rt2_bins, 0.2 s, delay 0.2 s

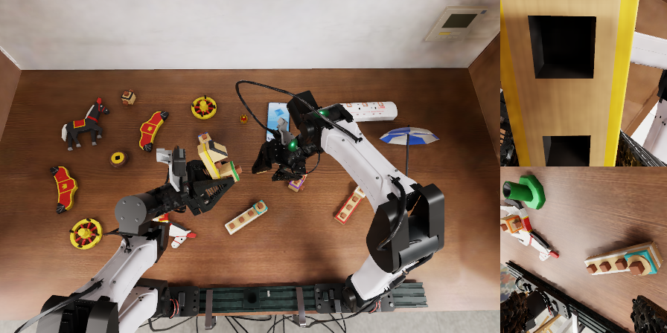R 298 -26 152, -16 60 -78, -10 -80 -60, 62. L 242 65 287, 32 -93 20, -84 -18 51, 53. Camera 14 29 860, 39 -2 -92, -2 -100 1

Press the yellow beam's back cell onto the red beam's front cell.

0 124 129 148 150 142 120 86 128 128 128 128 128 128 222
